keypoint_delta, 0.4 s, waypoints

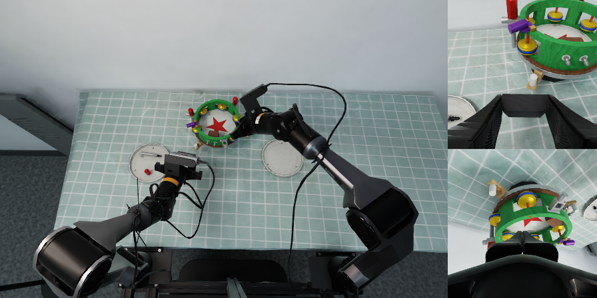R 48 684 373, -44 80 42, -79 -12 -61, 0. L -123 752 289, 19 52 83, 98 -1 -22, 45. Camera 851, 0 92 39, 100 0 0

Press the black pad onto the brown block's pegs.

R448503533490510471494508467 L556494500457501510545500490
